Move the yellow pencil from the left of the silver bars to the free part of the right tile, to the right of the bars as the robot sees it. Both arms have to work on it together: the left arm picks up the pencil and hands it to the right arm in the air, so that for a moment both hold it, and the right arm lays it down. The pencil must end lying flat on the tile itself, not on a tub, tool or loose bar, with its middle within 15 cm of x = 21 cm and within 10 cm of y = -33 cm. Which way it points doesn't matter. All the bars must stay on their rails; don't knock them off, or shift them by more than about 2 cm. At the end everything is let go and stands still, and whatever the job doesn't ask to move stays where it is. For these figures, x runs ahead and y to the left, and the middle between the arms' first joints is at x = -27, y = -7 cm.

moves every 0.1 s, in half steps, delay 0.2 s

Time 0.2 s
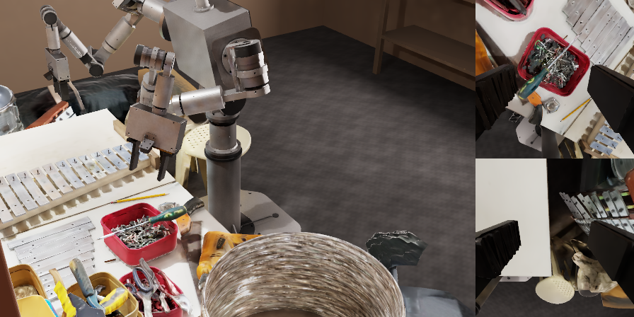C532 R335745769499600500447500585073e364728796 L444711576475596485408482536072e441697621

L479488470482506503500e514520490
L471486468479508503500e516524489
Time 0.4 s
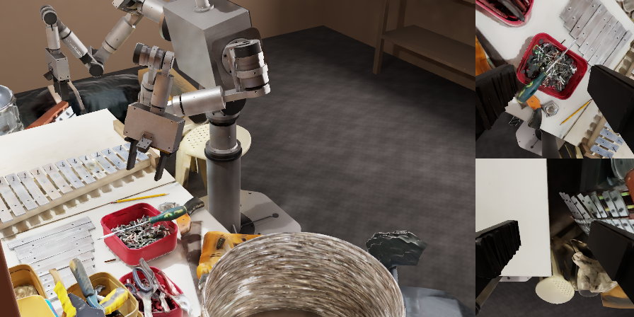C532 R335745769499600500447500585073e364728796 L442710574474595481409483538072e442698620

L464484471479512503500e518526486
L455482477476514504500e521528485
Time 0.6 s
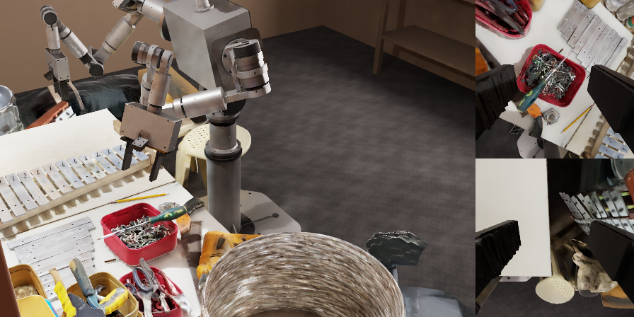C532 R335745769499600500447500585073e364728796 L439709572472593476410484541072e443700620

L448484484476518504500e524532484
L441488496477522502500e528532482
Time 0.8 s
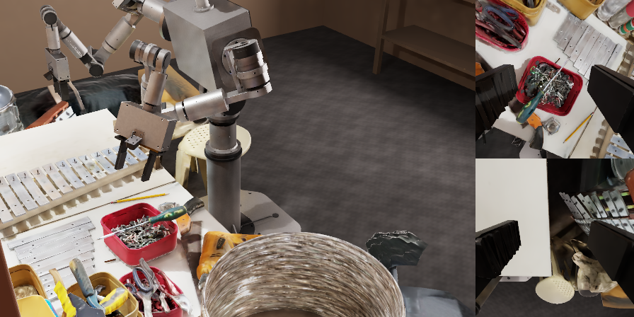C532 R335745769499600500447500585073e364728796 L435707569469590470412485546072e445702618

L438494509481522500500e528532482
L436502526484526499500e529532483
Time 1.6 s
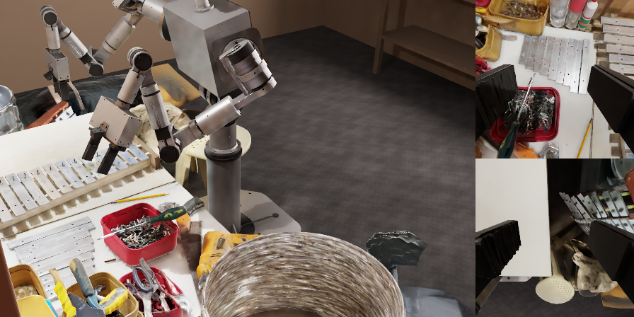C532 R335745769499600500447500585073e364728796 L408710584455583468438497578072e457716612

L502592603508528476500e537526490
L518594600509526475500e536524492
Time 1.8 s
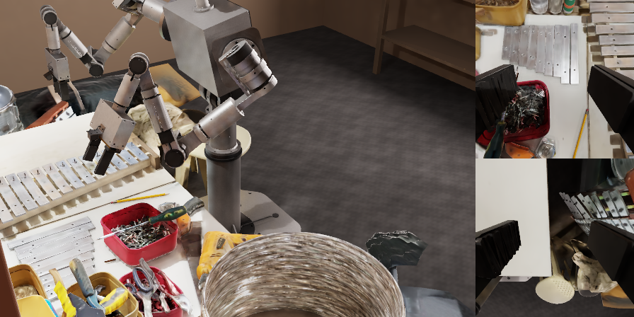C532 R335745769499600500447500585073e364728796 L405720598458587476449499586072e462720611

L534592597511524474500e535522493
L546590590512520472500e534522495
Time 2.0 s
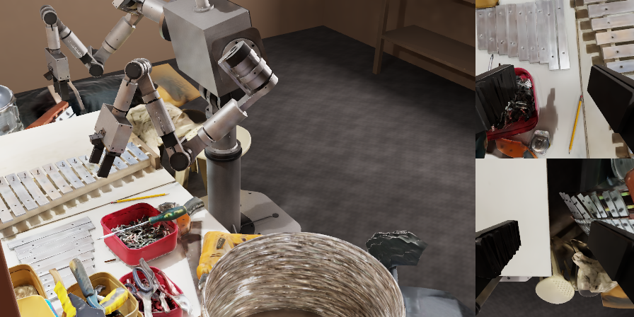C532 R335745769499600500447500585073e364728796 L406728607462591481456500590072e465722610

L552582579510516473500e529518495
L555572570508514476500e526516495
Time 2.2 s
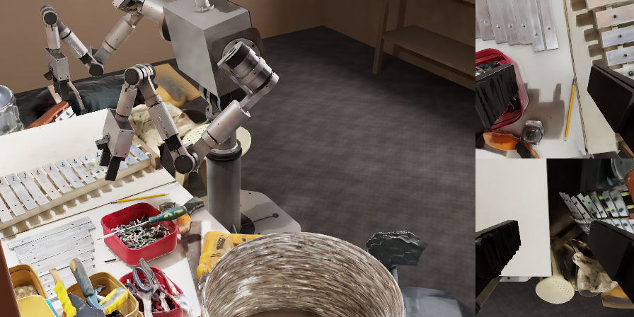C532 R335745769499600500447500585073e364728796 L410737617470595489463500593072e468724609

L554560557507510478500e524514496
L547548541507508481500e518510497
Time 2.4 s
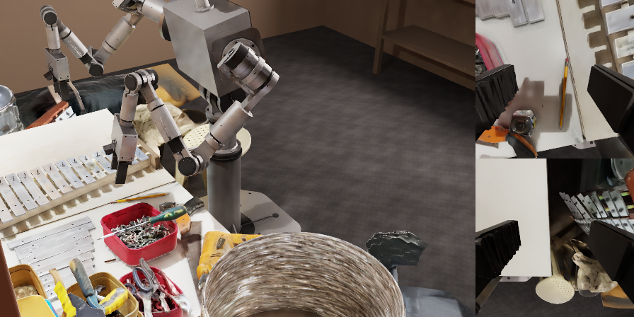C532 R335745769499600500447500585073e364728796 L417747627481598494470500595072e472726609

L536534529504506486500e515508498
L521520515503502492500e508504498
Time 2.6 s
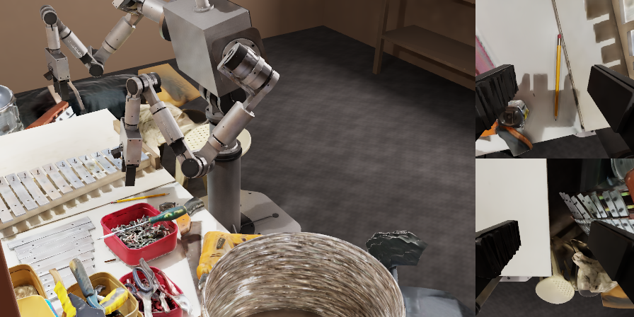C532 R335745769499600500447500585073e364728796 L421751632486599497472499596072e473727609

L508508505e506502499
hold
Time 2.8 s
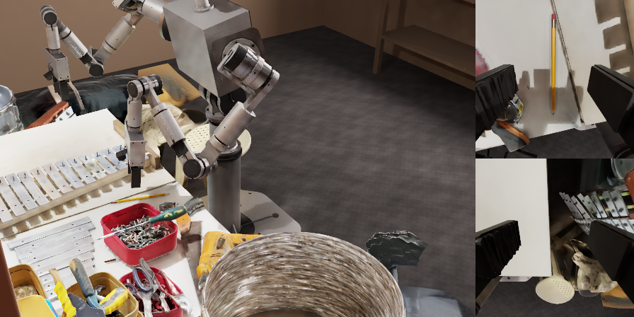C532 R335745769499600500447500585073e364728796 L424755635491600498474499597072e474727609

hold
hold
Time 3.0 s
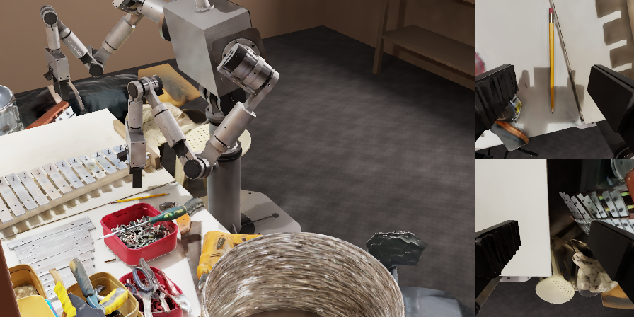C532 R335745769499600500447500585073e364728796 L425755635491600498474499597072e475728609

hold
L489502495499500497460
L479502492500500496460
L478500491502500497479
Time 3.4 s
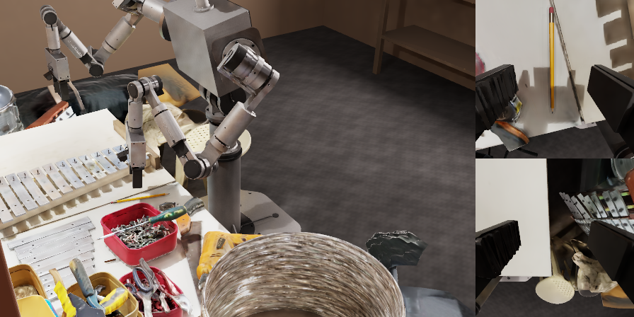C532 R335745769499600500447500585073e364728796 L424755635492600498474500597060e474727609

L476500490500500496490
L479506492
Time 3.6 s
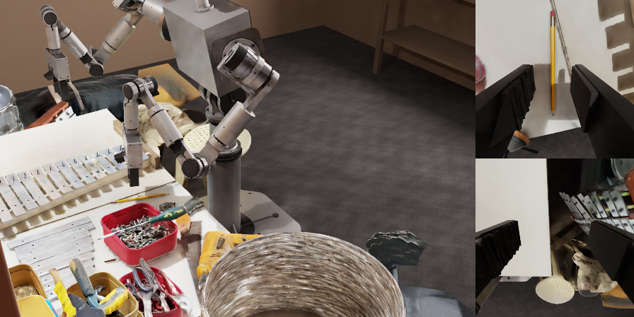C532 R335745769499600500447500585073e364728796 L422756634494600499474500597033e473726608

L483510494502500497500
L492518495501500494500
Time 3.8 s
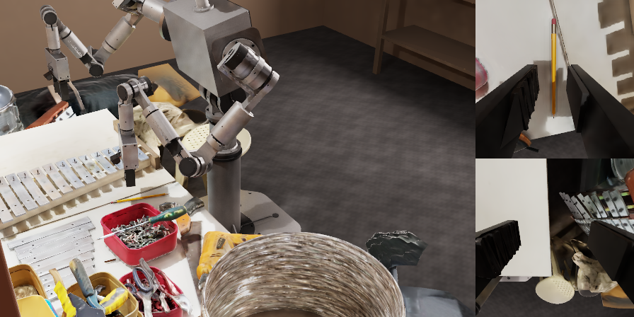C532 R335745769499600500447500585073e364728796 L419756633495600499474500597028e471725608

L498524496501500494500
L498524499
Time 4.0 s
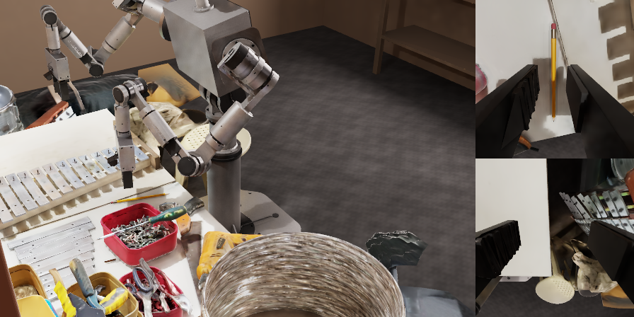C532 R335745769499600500447500585073e364728796 L418758632497600500474500596027e470725607

L500526500499500497500
L501526498e507500488
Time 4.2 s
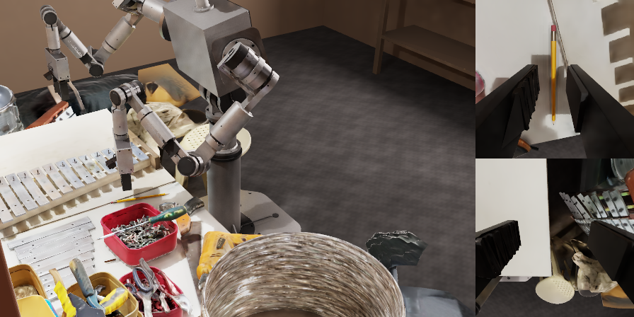C532 R335745769499600500447500585073e364728796 L417760632499600500474499596027e470725607

L501524498e511500486
L501524498
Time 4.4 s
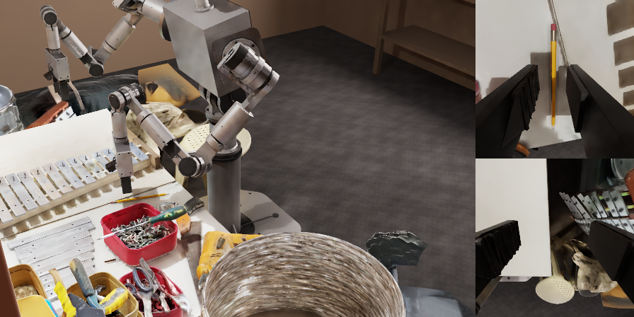C532 R335745769499600500447500585073e364728796 L417763632499600500474499597027e472725606

L501526498
L501526498
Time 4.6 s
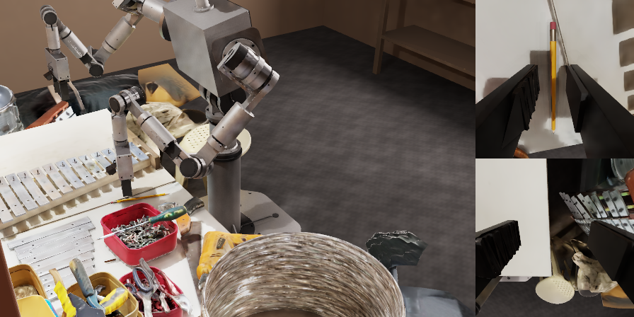C532 R335745769499600500447500585073e364728796 L417765632500600500474500597027e472725606

L503526499
L503522499
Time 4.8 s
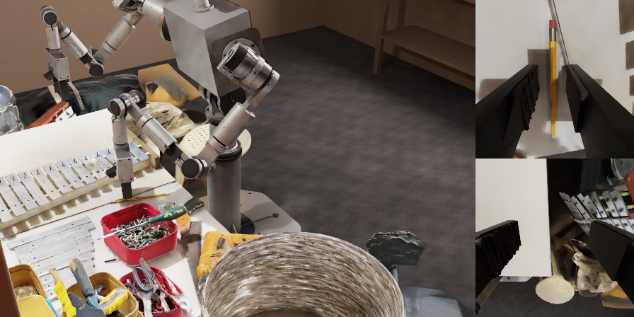C532 R335745769499600500447500585073e364728796 L417768632500600500474500596027e474726605

L501518498
L500512500
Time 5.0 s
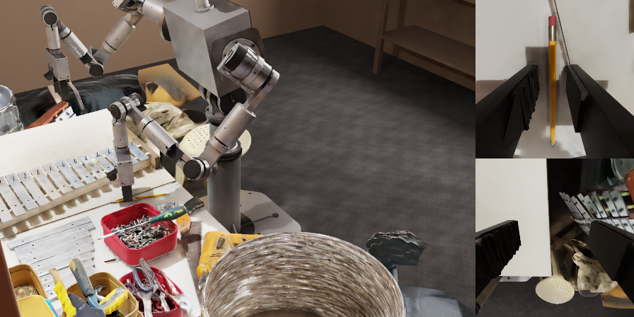C532 R335745769499600500447500585073e364728796 L417770632500600500474500596027e475726605

L500508500
L500506500
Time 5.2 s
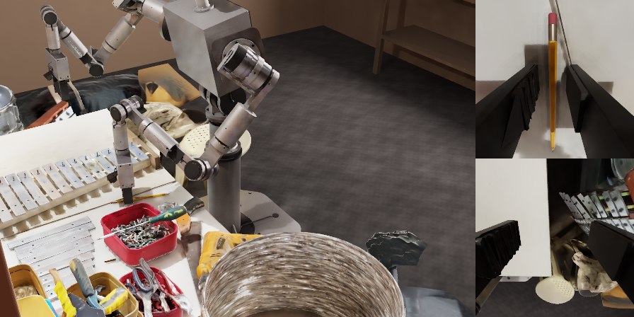C532 R335745769499600500447500585073e364728796 L417772632500600500474500596027e475727605

hold
hold
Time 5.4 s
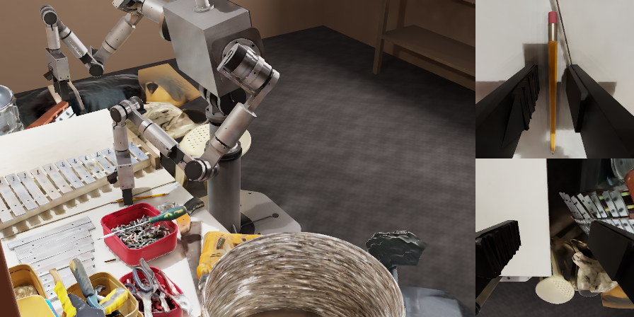C532 R335745769499600500447500585073e364728796 L417773632500600500474500596027e476727605

hold
L500502500500500500479
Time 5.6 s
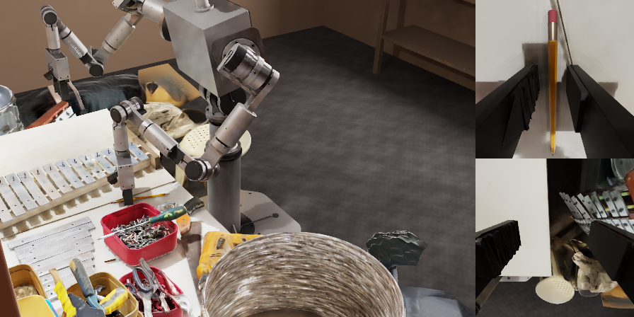C532 R335745769499600500447500585073e364728796 L417773632500600500474500596027e476727605

L500502500500500500479
hold
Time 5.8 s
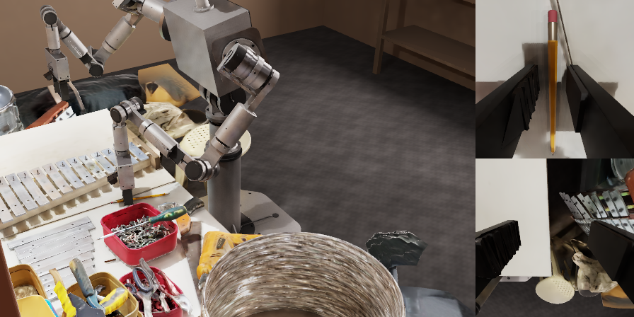C532 R335745769499600500447500585073e364728796 L417773632500600500474500596019e476727605

hold
hold
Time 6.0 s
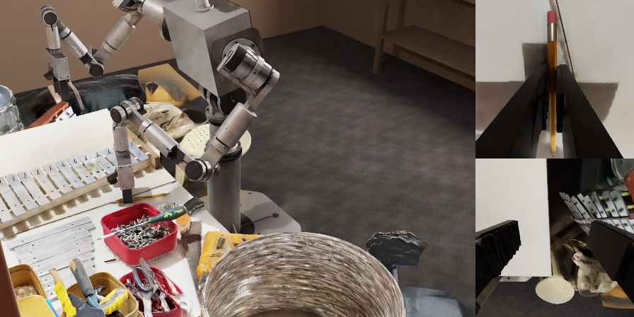C532 R335745769499600500447500585073e364728796 L417773632500600500474500596007e476727605

hold
L500490500500500500507
L500480500
L497476501
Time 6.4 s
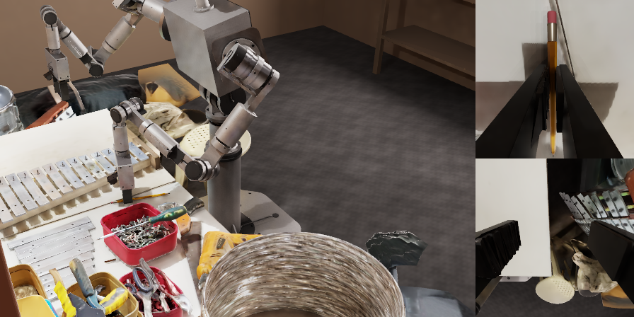C532 R335745769499600500447500585073e364728796 L418773632500600500474500597007e475727605

L498476499
L500476500
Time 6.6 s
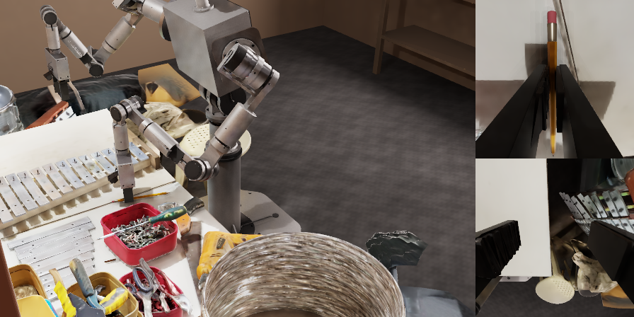C532 R335745769499600500447500585073e364728796 L418771632501600500474501597007e475727605

L499476502
L497476501
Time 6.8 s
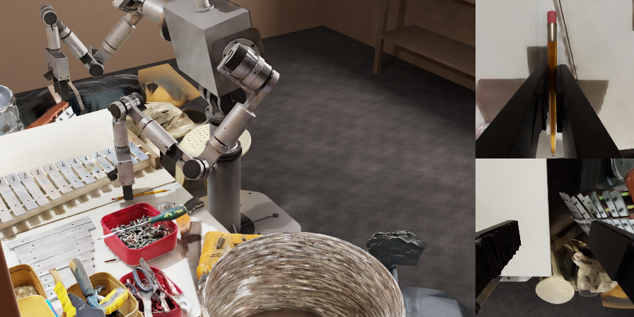C532 R335745769499600500447500585073e364728796 L418768631501600499474501597007e474726605

L497476501
L499476502
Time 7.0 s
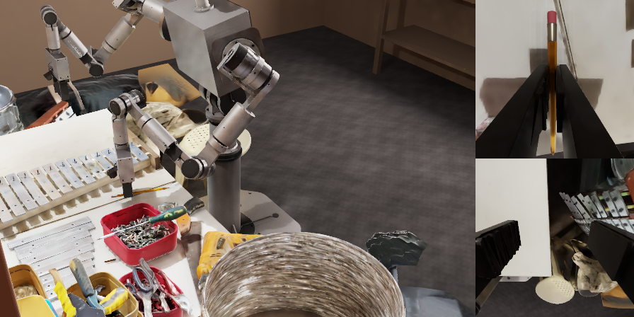C532 R335745769499600500447500585073e364728796 L418766631501600499474501597007e473725605

L499476502
L497476501
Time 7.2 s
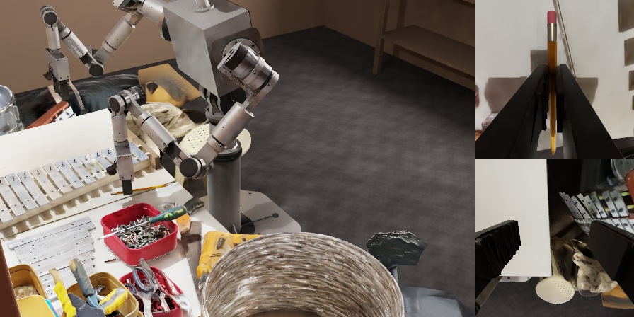C532 R335745769499600500447500585073e364728796 L418764631501600499474501597007e472725605

L498476499
L498476499
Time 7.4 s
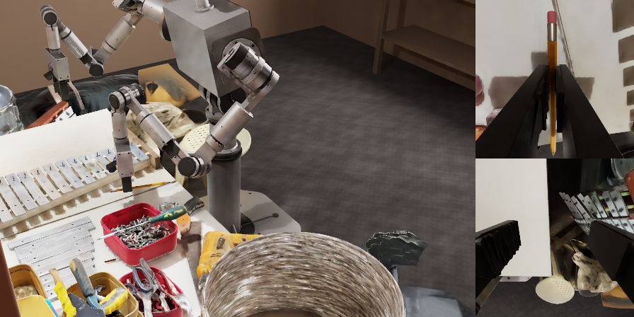C532 R335745769499600500447500585073e364728796 L418760631501600499474501597007e470724606

L499476502
L499488502
